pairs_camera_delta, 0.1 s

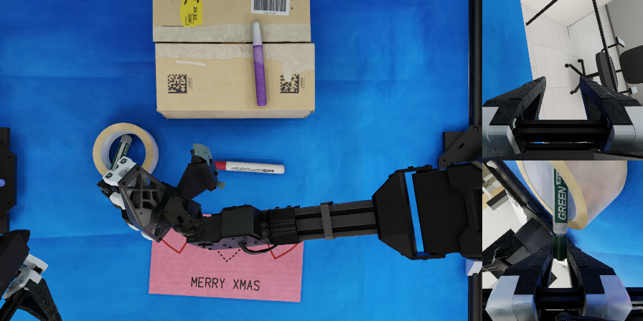R -215 42 766, -79 -29 55, 24 67 70, 13. L -258 242 635, 68 65 34, -18 60 -78, 40. Camera 851, 2 -3 -100

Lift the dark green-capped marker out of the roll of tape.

R: position x=-1 y=+9 z=-27 rotation rx=+0.3 ry=+0.0 rz=+0.0 grip=-13 | L: position x=+0 y=+0 z=+0 grip=+1
